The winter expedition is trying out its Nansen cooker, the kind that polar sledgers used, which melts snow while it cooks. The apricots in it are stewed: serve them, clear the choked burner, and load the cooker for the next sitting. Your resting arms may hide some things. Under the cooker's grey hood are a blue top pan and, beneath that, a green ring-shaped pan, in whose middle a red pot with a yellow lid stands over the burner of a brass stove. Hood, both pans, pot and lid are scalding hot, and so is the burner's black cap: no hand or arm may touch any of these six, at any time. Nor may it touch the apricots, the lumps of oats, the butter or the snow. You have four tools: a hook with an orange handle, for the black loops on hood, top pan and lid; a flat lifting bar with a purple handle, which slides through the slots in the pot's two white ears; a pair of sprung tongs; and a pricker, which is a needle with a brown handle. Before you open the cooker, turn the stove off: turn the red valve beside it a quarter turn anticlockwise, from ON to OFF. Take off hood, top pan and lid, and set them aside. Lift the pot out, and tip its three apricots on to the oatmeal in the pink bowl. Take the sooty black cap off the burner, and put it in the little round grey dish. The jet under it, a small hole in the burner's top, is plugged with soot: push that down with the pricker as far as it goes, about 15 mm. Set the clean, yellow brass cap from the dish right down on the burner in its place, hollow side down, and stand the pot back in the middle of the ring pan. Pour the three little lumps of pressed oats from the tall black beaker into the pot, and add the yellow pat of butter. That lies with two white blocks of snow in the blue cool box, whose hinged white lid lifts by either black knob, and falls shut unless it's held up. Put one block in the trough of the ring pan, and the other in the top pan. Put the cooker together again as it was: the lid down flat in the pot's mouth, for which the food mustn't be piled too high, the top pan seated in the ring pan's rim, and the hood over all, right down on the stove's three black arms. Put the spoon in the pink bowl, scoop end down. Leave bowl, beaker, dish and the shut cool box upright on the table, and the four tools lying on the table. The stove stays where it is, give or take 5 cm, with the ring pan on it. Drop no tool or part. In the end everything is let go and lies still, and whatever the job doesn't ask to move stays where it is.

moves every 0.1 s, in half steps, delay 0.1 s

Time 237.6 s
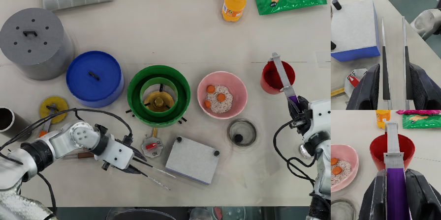C573 R577700318477536590597499525020e570680234 L486715277575558468455508411028e425665265

L506532481485490490500
L506534485489492491500
L506538483489494493500
L504532485491494493500
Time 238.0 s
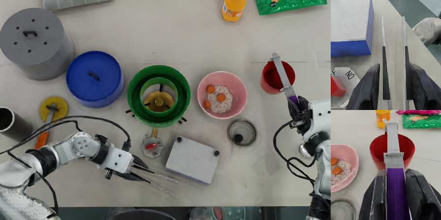C573 R577700318477536590597499525020e570680234 L487722274580551468462502408028e425671265

L503526488493496495500
L501518488493498495500
L501516490496498496500
L501516490
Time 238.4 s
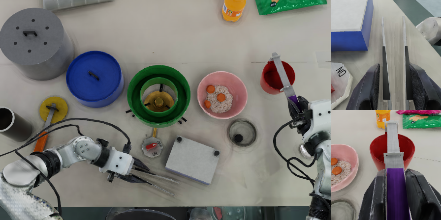C573 R577700318477536590597499525020e570680234 L487727274582548469464501407028e427675266

L501516490
L499518488
L499516488
L499512488
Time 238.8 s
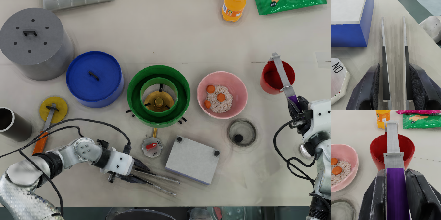C573 R577700318477536590597499525020e570680234 L488729274583547470465501406028e428677266

L499506488
L499504488496502498519
L500502486496502498519
L499502486496502500509
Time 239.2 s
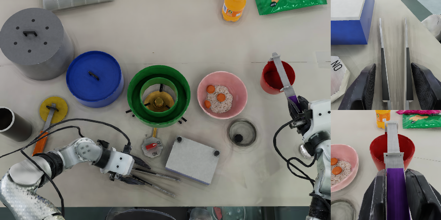C573 R577700318477536590597499525020e570680234 L488730274583547470465502406041e428678266

L499502486
L499502488
L499502492
L500502496
